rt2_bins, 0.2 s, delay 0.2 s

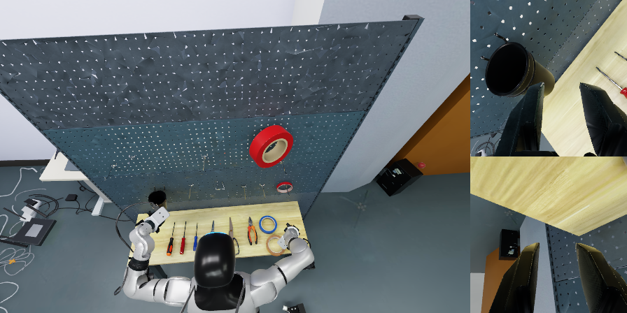R 301 -354 106, 48 -33 -81, 69 71 12, 30. L 301 279 318, 73 -13 -67, -58 -64 -51, 30. Camera -91 -58 1198, 63 0 -77, -1 -100 -1

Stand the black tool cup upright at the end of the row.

0 128 128 128 128 128 128 160 136 139 130 112 123 151 162
